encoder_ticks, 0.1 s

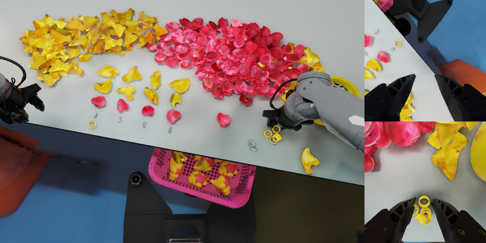R joints -16 -28 -12 -91 146 41 -54, 388 -306 19, 0 0 -100, -20 -98 0, 39. L joints -1 -13 12 -84 10 -42 -74, 389 457 132, 0 0 -100, -64 76 1, 43. Camera 129 1 853, 32 1 -95, 1 -100 -1
1866,1726,1916,1008,3710,2511,1430,39,2037,1898,2183,1092,2164,1568,1204,43

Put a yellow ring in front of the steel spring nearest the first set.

1860,1719,1914,1018,3707,2511,1436,0,2037,1898,2183,1092,2164,1568,1204,43
